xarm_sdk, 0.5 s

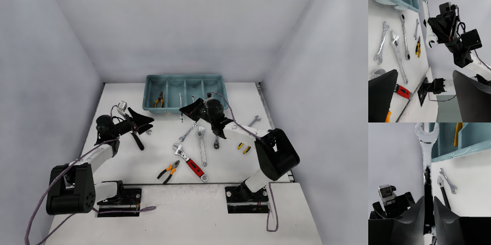R 380 -3 188, 68 68 -26, 0 -36 -93, 14. L 298 155 199, 56 -82 -8, -19 -22 96, 85. Camera -109 9 852, 53 -2 -85, -2 -100 1
right.set_servo_cartesian([379.9, -3.4, 187.7, -105.6, -14.4, -40.8])
right.set_gripper_position(126)
left.set_servo_cartesian([297.7, 154.7, 199.4, 94.5, -15.9, 33.0])
left.set_gripper_position(776)

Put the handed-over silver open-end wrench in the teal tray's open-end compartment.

right.set_servo_cartesian([421.1, -49.3, 181.4, -120.0, -25.1, -33.5])
right.set_gripper_position(0)
left.set_servo_cartesian([260.3, 139.2, 158.6, 108.0, -25.2, 21.6])
left.set_gripper_position(780)
